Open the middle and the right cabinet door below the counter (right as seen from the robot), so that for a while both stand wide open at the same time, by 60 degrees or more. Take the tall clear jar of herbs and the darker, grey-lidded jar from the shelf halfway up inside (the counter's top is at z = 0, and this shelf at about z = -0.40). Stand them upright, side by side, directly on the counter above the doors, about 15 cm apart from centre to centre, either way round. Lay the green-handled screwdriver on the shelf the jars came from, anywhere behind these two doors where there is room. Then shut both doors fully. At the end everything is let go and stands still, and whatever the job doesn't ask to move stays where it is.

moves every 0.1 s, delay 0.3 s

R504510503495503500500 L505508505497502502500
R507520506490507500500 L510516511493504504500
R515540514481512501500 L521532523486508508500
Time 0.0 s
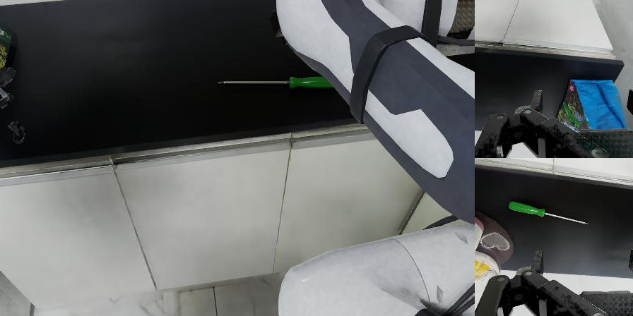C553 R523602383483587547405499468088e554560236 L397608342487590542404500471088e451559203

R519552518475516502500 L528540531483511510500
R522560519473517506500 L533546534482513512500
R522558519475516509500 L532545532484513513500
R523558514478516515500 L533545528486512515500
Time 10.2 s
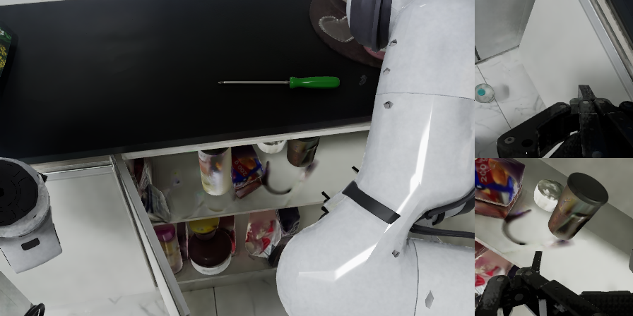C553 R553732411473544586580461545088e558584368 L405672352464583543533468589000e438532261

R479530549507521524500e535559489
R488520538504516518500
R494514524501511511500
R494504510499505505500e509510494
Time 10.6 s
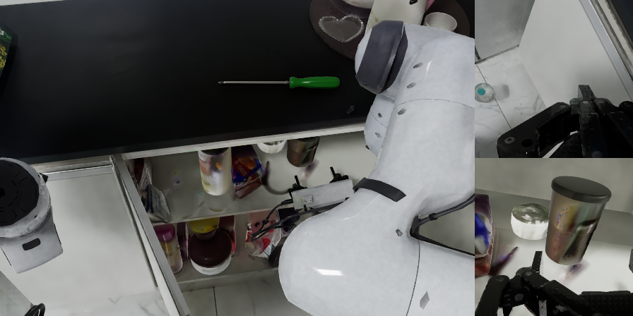C553 R542746429493523597598486511088e566611372 L406672352465583543533468589000e438532261

R497498507e510503495
R505499501
R504499499
R497499501
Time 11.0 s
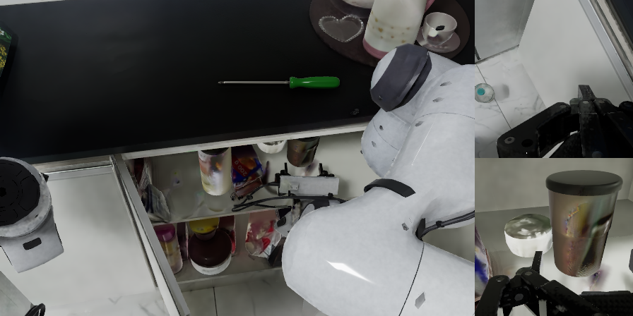C553 R538751438503521598600501497088e572622369 L406672352464583543533468589000e438532261

R498499502
R503499501
R502499500
hold
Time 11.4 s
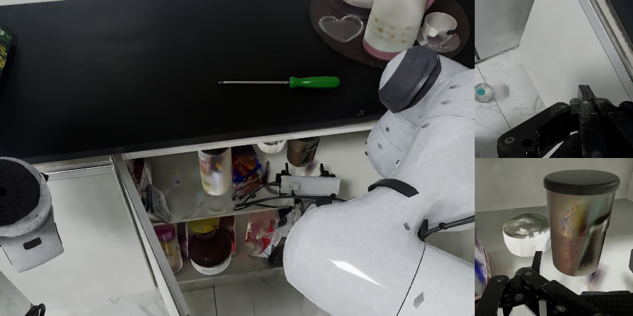C553 R539751438503521598600501497088e575623368 L406672352464583543533468589000e438532261

hold
hold
hold
R500501506
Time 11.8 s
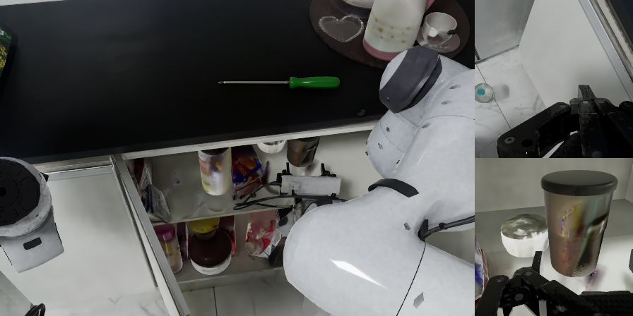C553 R540751438503521598600500497088e575623368 L406672352464583543533468589000e438532261

R501502512
R501506524e511512492
R501509531e512518491
R503510532
R503509528
R497508529
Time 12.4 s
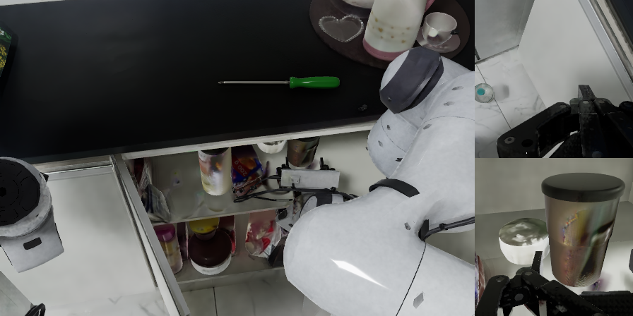C553 R539752445503521598600500497088e575624367 L406672352464583543533468589000e438532261

R498508530e496517498
R501508521e504517494
R503506513
R502504504
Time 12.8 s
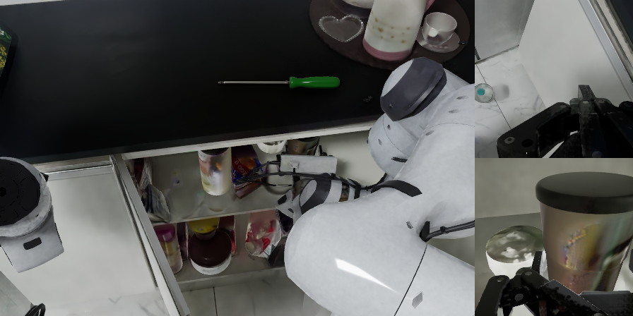C553 R540754457503521598600500497088e576629366 L406672352464583543533468589000e438532261

R497502503
R498502501
R501502500
hold
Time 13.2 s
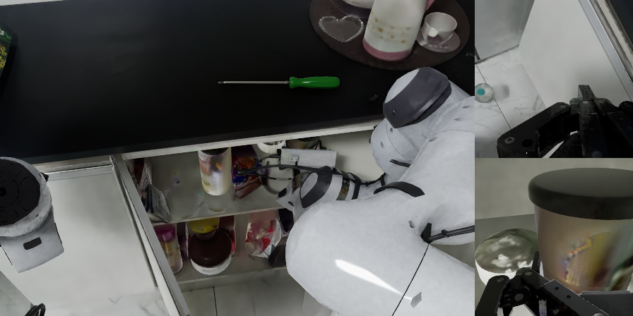C553 R540756461503521598600500497088e577633365 L406672352464583543533468589000e438532261

hold
hold
hold
hold
